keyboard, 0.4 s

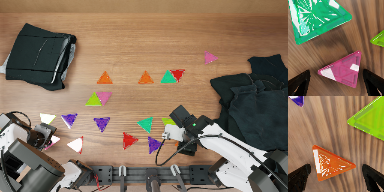R 170 882 112, 0 100 0, 21 0 98, 85. L -392 884 98, 1 100 -1, 36 1 93, 85. Camera 899, 0 95 32, 100 0 0

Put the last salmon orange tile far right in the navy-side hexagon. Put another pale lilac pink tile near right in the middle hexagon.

L> a1 s2
